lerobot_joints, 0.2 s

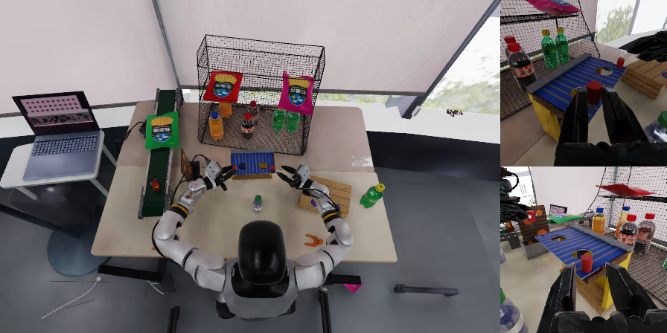R joints -46 -53 40 23 62 -7 40, 407 -100 169, 59 81 -9, 81 -59 0, 29. L joints -59 65 -59 13 -78 -4 -30, 401 87 190, 59 -80 -13, -80 -60 1, 13. Camera -146 44 1126, 51 -2 -86, -1 -100 2
{"right_j1.pos": -46.4, "right_j2.pos": -52.6, "right_j3.pos": 40.0, "right_j4.pos": 23.3, "right_j5.pos": 62.0, "right_j6.pos": -7.4, "right_j7.pos": 40.0, "right_grip.pos": 35, "left_j1.pos": -59.2, "left_j2.pos": 65.5, "left_j3.pos": -58.8, "left_j4.pos": 12.9, "left_j5.pos": -77.6, "left_j6.pos": -3.6, "left_j7.pos": -30.3, "left_grip.pos": 16}

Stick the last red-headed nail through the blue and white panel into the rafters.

{"right_j1.pos": -46.4, "right_j2.pos": -52.6, "right_j3.pos": 40.0, "right_j4.pos": 23.3, "right_j5.pos": 62.0, "right_j6.pos": -7.4, "right_j7.pos": 40.0, "right_grip.pos": 37, "left_j1.pos": -59.5, "left_j2.pos": 63.0, "left_j3.pos": -58.1, "left_j4.pos": 16.7, "left_j5.pos": -77.5, "left_j6.pos": -5.7, "left_j7.pos": -31.6, "left_grip.pos": 0}
